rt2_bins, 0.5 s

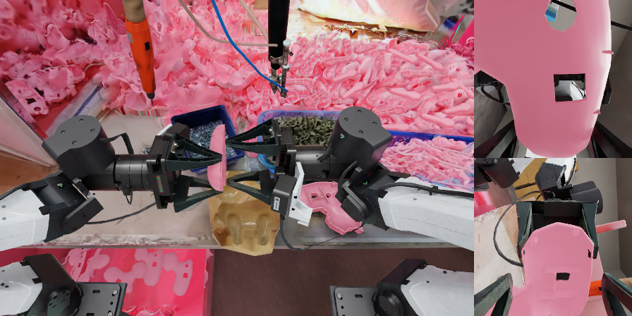R 172 -16 248, -4 100 0, 25 1 97, 81. L 149 17 254, 0 -100 -1, 27 -1 96, 61. Camera -93 -26 648, 57 1 -82, 2 -100 -1

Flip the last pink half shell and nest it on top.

0 128 135 128 128 128 128 41 128 128 127 129 129 128 110
